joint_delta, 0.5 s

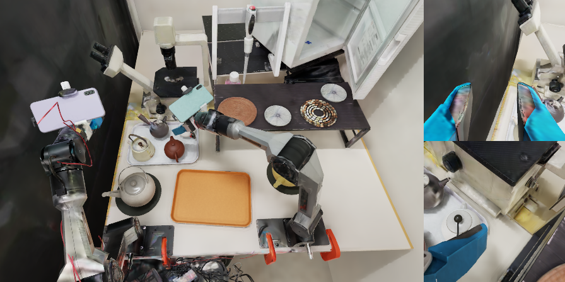R joints 47 109 -84 -29 27 165, 426 96 110, 62 34 -71, 60 -79 14, 110. L joints 18 49 -62 0 46 138, 315 391 313, 82 28 -50, 32 -95 -2, 56. Camera -182 11 905, 54 -2 -84, -5 -100 -1

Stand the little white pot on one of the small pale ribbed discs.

R489518504505487494499 L510500508487488515501
